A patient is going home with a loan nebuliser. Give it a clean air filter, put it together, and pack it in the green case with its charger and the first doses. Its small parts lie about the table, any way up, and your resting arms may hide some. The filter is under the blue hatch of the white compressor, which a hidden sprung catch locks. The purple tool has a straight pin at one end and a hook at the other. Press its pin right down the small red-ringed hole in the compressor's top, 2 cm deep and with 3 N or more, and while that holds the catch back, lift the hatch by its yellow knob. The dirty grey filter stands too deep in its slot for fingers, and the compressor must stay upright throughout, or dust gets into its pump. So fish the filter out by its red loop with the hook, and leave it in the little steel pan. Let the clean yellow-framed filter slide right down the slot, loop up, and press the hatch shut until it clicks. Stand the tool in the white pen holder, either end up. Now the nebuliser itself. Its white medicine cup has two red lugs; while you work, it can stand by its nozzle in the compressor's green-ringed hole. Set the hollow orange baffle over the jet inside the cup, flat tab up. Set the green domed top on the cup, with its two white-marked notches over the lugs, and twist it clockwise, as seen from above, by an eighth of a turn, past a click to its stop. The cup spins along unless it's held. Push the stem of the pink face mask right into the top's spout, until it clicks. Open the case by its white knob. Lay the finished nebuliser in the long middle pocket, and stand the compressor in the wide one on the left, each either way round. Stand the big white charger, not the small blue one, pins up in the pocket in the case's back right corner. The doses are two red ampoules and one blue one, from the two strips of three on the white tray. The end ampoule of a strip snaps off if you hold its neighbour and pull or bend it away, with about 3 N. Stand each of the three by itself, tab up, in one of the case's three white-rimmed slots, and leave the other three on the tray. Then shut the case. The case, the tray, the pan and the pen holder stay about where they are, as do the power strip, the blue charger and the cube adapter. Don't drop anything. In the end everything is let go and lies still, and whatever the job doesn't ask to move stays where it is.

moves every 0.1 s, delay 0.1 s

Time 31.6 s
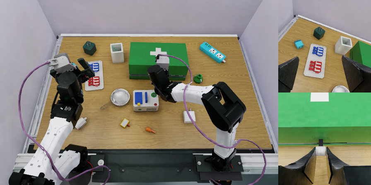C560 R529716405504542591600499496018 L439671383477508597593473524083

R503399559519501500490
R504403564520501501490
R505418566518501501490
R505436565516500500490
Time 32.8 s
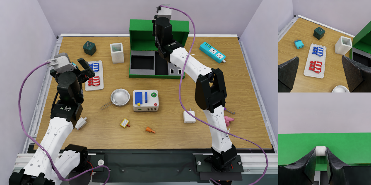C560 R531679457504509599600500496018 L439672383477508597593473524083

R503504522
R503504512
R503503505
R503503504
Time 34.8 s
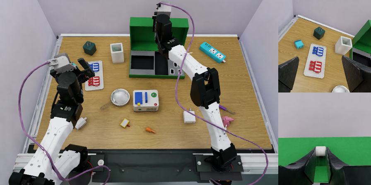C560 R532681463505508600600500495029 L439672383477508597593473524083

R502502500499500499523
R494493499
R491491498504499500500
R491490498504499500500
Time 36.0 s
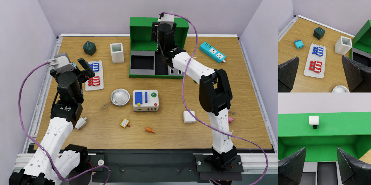C560 R538685441507524597599509491062 L439672383477508597593473524083

R567490436475522535516
R566501435474526536517
R560517432472528534507
R555531429470530533505
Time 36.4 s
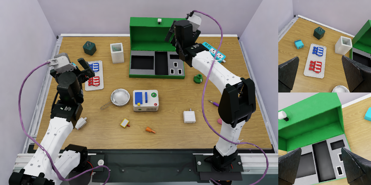C560 R556680427518542589589533467081 L439672383477508597593473524083

R554537428469532533500
R556539425470535533500
R557537424472538533500
R555539422473541533500
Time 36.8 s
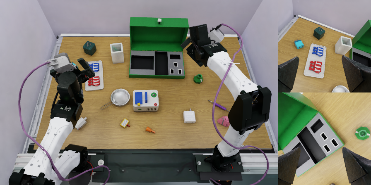C560 R573690410527569567561542432081 L439672383477508597593473524083

R552540422474543532500
R550544423475545532500
R547546424475547532500
R544545426477548532500
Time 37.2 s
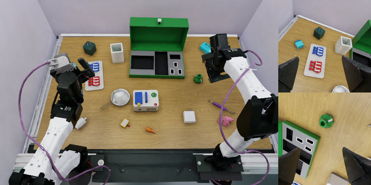C560 R592703390528589537513534407081 L439672383477508597593473524083

R540542430479549531500
R533537436481547528500
R526532442483544526500
R515522454487534521500
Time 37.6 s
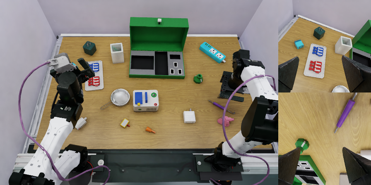C560 R607717373515598509461514409081 L439672383477508597593473524083

R508516463490526517500
R498508475493516512500
R493503482494509509500
R491501485495505507500
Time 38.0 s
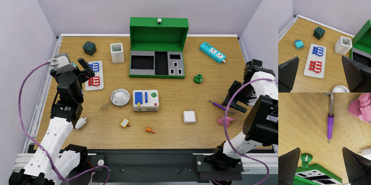C560 R611720367506600503443506418081 L439672383477508597593473524083

R491500485495504506500
R492501485494504505500
R493501485494503505500
R494501486495503504500
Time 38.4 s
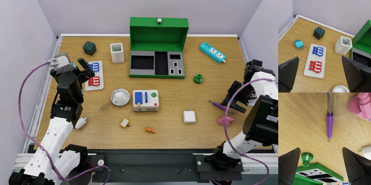C560 R611720367504600503442505419081 L439672383477508597593473524083

R495500488496502503500
R497500492497501502500
R498498497
R500498500
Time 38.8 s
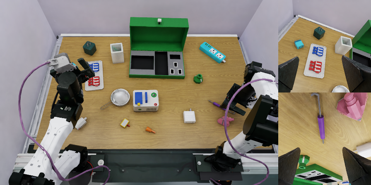C560 R609721364500600498440499420081 L439672383477508597593473524083

R501497502
R501497503
R501498503
R501498503
R501498503
R501498503
R501498503
R501498503
R501498503
R500508503502498499472
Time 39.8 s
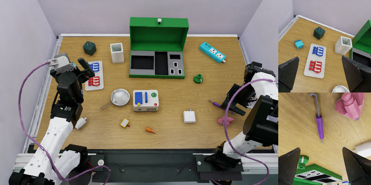C560 R609721364500600498440498420078 L439672383477508597593473524083

R499518504502496500472
R498530504502495500475
R496540501501494500494
R497541500500494500500
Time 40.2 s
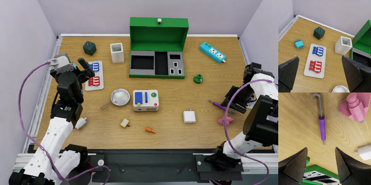C560 R609726364501600500441501419050 L439672383477508597593473524083

R497538501500495500500
R498530502500496500500
R498525501500496500500
R497519499499497501500
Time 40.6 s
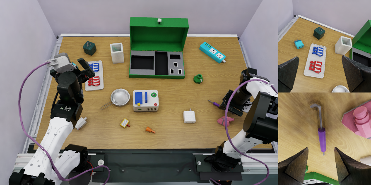C560 R610732365502600502442503419050 L439672383477508597593473524083

R496516497498497501500
R495514496497497501471
R495514494497497501471
R496514494497497501479
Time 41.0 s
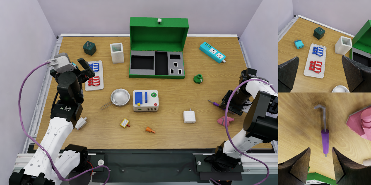C560 R610733366502600503442504419022 L439672383477508597593473524083

R496513493497497501500
R496511494497497501500
R497507496498498501500
R498503499
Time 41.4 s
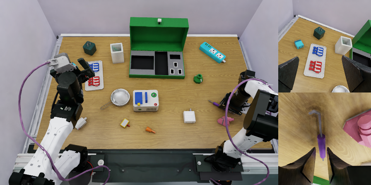C560 R609736364501600501443501418021 L439672383477508597593473524083

R499501500500499500479
R499500500500499500479
R499500499500500500488
R499500499499500500488
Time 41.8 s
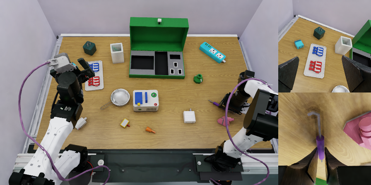C560 R609736365501600501444501417012 L439672383477508597593473524083

R499500499499500500488
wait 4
R500489500 L509506495499501501500
R500479500 L518511491498502502500
R493474509505494502490 L535523481496504504487
R488471521512488503490 L545532473495504505487
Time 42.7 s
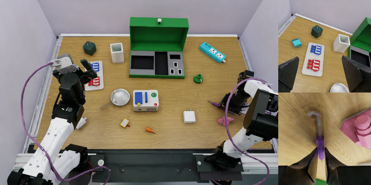C560 R608735364500600498445498417012 L446674381482509598594474520079

R476474535521477504490 L550540467494502507481
R467476545528469505490 L549543465493500508490
R461477551534463505490 L545543465494497508484
R459477552538461505490 L543542466494496508490
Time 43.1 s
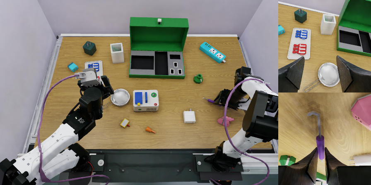C560 R599731371493599513467510406012 L468686370495515599598483507058

R457476547539459504490 L542542467495495508487
R455473544541458503490 L543541467496495507493
R453468541543457502490 L543541467496495507495
R452465537544457501490 L545536468497496506500
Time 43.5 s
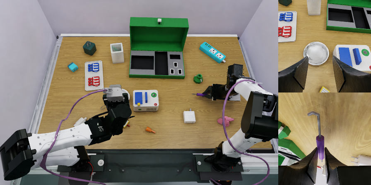C560 R585730380478591535503536407012 L487703357500523597600495501046

R451461532546457501490 L543525473499496503500
R451458529548457500490 L539521476500496502500
R451456523550457500490 L524515482502495502500
R451453519551457499490 L515509487503496502500
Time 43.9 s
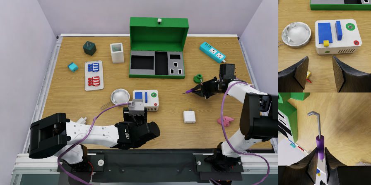C560 R570725385459576549535563431012 L503713348501529596600500499045

R451451513553457499490 L502500494504495501500
R451449509554458499490 L496493500505496501500
R453449503556458500490 L495489503505496501500
R454448498557459500490 L495488503505497502500
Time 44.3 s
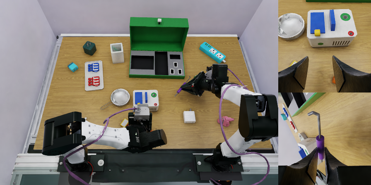C560 R556719385438557554554581477012 L505716346500530595600499500045

R456448493559460501490 L495488503505497502500
R457447488560461501490 L495488503506497502500
R459447483562461502490 L496489503505497501500
R461447479563462503490 L497492502504498501500
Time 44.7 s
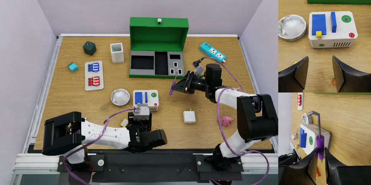C560 R543713381419536546553579532012 L504714347498527596600500502045

R464448474563463504490 L499495501
R467450470564464506490
R470452466564466507490
R473453463565467509490
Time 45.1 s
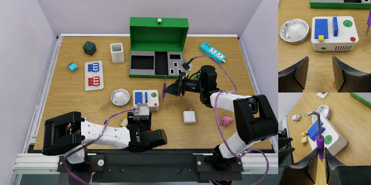C560 R531706372405516527531553579012 L503713347497525597600500503045

R478459464560471509490
R483463467555474509490
R491477478543482508490
R496488486533488507490
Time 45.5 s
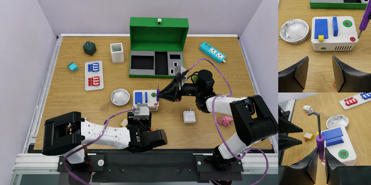C560 R524700362400504504505516599012 L504713347497525597600500503045

R499499493523493506490
R500508497516496504490
R500504499512498504490
R501495501511499504490
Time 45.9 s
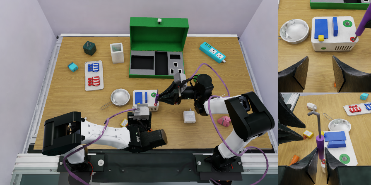C560 R524704360400501499499504600012 L504713347497525597600500503045

R501492501509499503490
R501492501507499502490
R501492501507500502490
R501492501507500502490
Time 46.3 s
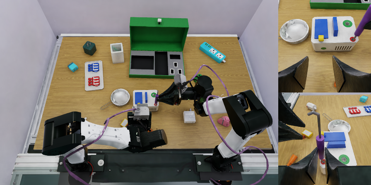C560 R524704360400500499499501600012 L504713347497525597600500503045

R501493501506500502490
R501494501505500501490
R501495501503500501490
R501497500
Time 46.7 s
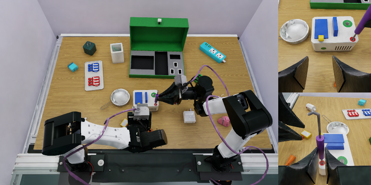C560 R524703360400499498498497600012 L504713347497525597600500503045

R500497500
R500498500
hold
hold
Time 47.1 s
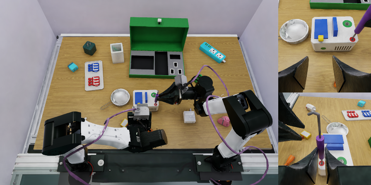C560 R524702360400498498498496600012 L504713347497525597600500503045

R500503500498500500490 L499504509499500500487
R500508501497500499490 L498508518499500500487
R500511501496500498490 L496511526499499500491
R500514501494500498490 L492514530
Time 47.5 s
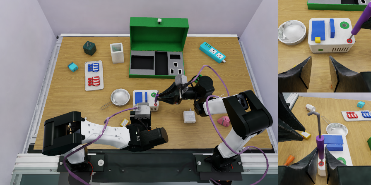C560 R524702360400498498498495600012 L504714350497525597600499503033

R500517501493500498490 L496512527
R500520501493500498490 L499511523
R500521502495500498490 L500511517498503501500
R501520502496500499490 L498512513498502502500
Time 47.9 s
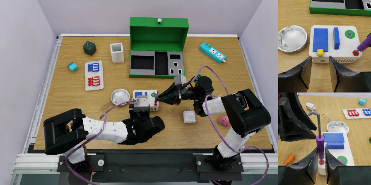C560 R524705361400499498498498600012 L504715358496525597600498505033

R501519502 L497511507498502502500
R502519502499500500490 L496511504498501502500
R502514501 L494512501498501502500
R502510502 L493512501498500503500
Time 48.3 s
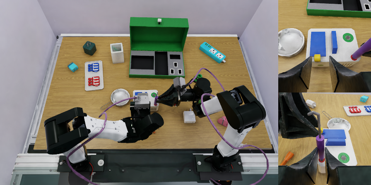C560 R524708361400499497497496600012 L505714360498525597600498503033

R502509502497501500490 L492512501498500503488
R501509503496502500490 L492512501498500503488
R501509503496502499490 L493510501498500502491
R501509503495502499490 L496506500
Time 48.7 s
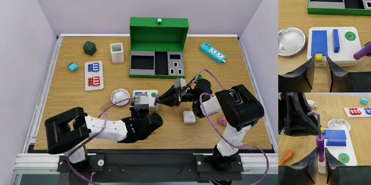C560 R524708360400498496496495600013 L503717360497526596600500503021

R501509503495502499490 L499502500
R501508503495502499490
R501507502496502499490 L500500500500500500480
R501507502496501498490 L500500500501500500480
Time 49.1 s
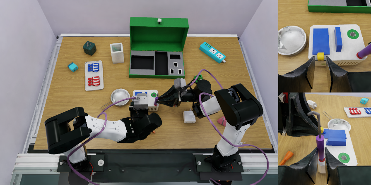C560 R524709360400497496496496600013 L504718360498527596600500502012

R501507502496501498490 L499500500501500500488
R501507502496501498490 L498499500501499501489
R501506502497501498490 L498499500500499501489
R501506502497501499490
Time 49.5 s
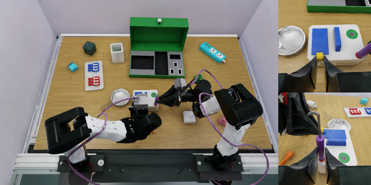C560 R524709360400497496496496600013 L504718360498526596600500502012

R501506502497501499490
R501506502497501498490
R501506502497501498490
R501506502497501498490
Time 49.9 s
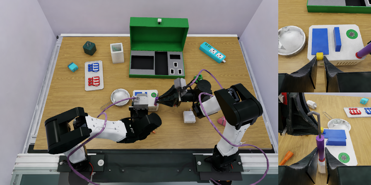C560 R524709360400497496497496600013 L504718360498526596600499502012

R501506502497501498490
R501506502497501498490
R501506502497501498490
R501506502497501498490
R501506502497501498490
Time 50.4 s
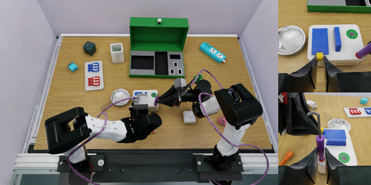C560 R524709360400497496497496600013 L504718360498527596600499502012

R501507502497501498490
R501506502497501498490
R501506502497501498490
R501506502497501498490 L499492502499500500490
R501506502497501498490 L499485505498500500490
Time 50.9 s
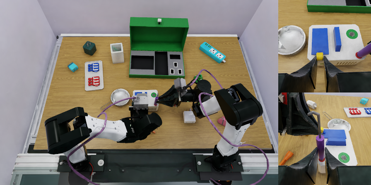C560 R524709360400497496497496600012 L504717360498527596600500502012

R501506502497501498490 L499479507496500500490
R501506502497501498490 L499476510496500500490
R501506502497501498490 L498476513495500500490
R501506502497501498490 L498479514494501500490
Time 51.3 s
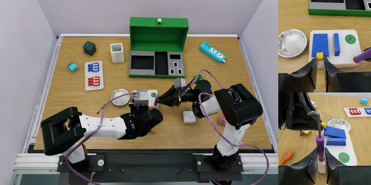C560 R524709360400497496496496600012 L504712362496530595600500504012

R501506501497501498490 L499481517494501500490
R501506502496501498490 L499481520493501500490
R501506501496501498490 L499484523493502500490
R501506501496501498490 L499486526492502500490
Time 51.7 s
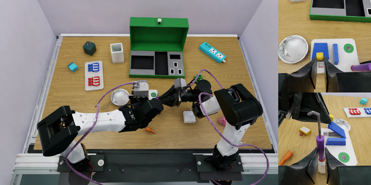C560 R524709361400497496497495600012 L503706367496535593600500505012

R501504501497501499490 L499490527492503500490
R501501500 L499493529493502500490
R500498500498500499490 L499497530493502500490
R500496500499499500490 L499500531493502500490
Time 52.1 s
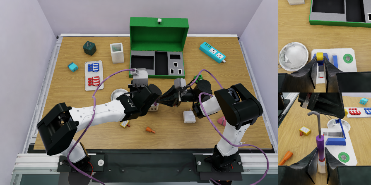C560 R524709361400497497497495600012 L503703377496543590600499505012

R500496499 L500503528493502500490
R500496499 L500505524494503500490
R500496499 L502507520494503500490
R500496499 L502508521495503500490
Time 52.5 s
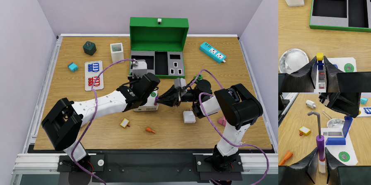C560 R524709361400497497497496600013 L502703382496547588600499505012

R500496499 L502507518496503500490
R501496499 L502507514498502500490
R501496499 L502506509
R501496499 L502505508
